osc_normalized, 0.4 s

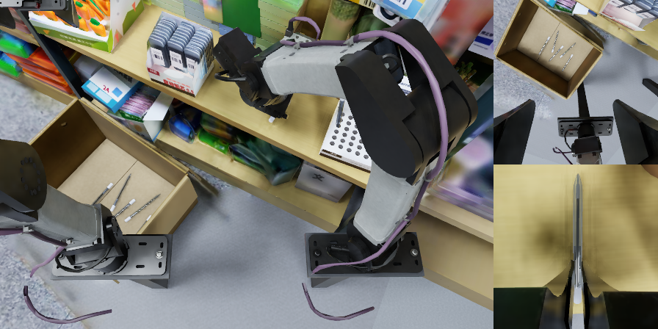R 313 -89 474, 53 -38 -76, -53 -85 5, 7. L 278 271 755, 46 -2 -89, -1 -100 2, 87. Camera -116 -5 1154, 39 -2 -92, -1 -100 1

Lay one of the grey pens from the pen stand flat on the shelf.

[-0.029, -0.025, -0.054, -0.029, 0.040, -0.010, 1.00, 0.000, 0.000, 0.000, 0.000, 0.000, 0.000, -1.00]
